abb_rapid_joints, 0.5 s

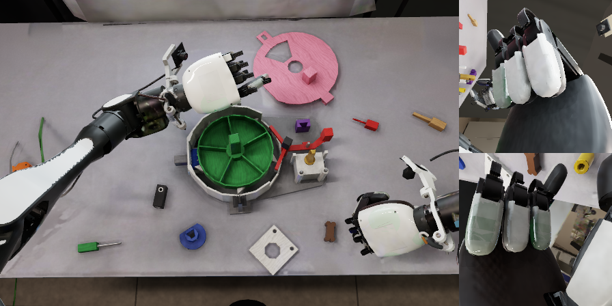R joints -58 -40 62 -86 62 -59, 297 -265 60, 4 -17 -98, 23 -96 17, 32, tips 32 98 73, 37 44 78, 25 72 2, 41 69 -11, 56 66 -23. L joints 35 -88 105 43 -69 48, 542 -4 136, 7 -63 -77, 8 -77 64, 73, tips 24 -124 76, 30 -27 86, 11 -76 7, 25 -76 -5, 41 -76 -18. Camera 149 -4 856, 33 4 -94, 1 -100 -3
T_ROB_R: MoveAbsJ [-58.4,-40.0,61.8,-86.1,62.4,-58.7], vmax, fine, tool0;
T_ROB_R: g_MoveTo 31.6;
T_ROB_R: Set_thumb [32.5,98.1,73.1];
T_ROB_R: Set_index [36.7,44.2,78.3];
T_ROB_R: Set_middle [25.0,71.8,1.7];
T_ROB_R: Set_ring [40.6,68.6,-10.6];
T_ROB_R: Set_little [56.1,65.7,-22.8];
T_ROB_L: MoveAbsJ [35.1,-88.5,105.4,42.8,-68.8,47.8], vmax, fine, tool0;
T_ROB_L: g_MoveTo 73.4;
T_ROB_L: Set_thumb [24.5,-123.8,75.9];
T_ROB_L: Set_index [29.7,-27.5,85.6];
T_ROB_L: Set_middle [10.8,-76.4,7.1];
T_ROB_L: Set_ring [25.3,-76.4,-5.0];
T_ROB_L: Set_little [40.6,-76.1,-17.7];

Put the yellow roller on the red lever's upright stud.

T_ROB_R: MoveAbsJ [-62.5,-42.3,59.6,-82.2,58.3,-63.8], vmax, fine, tool0;
T_ROB_R: g_MoveTo 37.9;
T_ROB_R: Set_thumb [32.5,97.6,73.0];
T_ROB_R: Set_index [36.7,44.7,78.1];
T_ROB_L: MoveAbsJ [35.2,-88.6,105.6,42.5,-68.9,47.8], vmax, fine, tool0;
T_ROB_L: g_MoveTo 80.0;
T_ROB_L: Set_thumb [24.6,-123.3,75.9];
T_ROB_L: Set_index [29.8,-28.0,85.5];
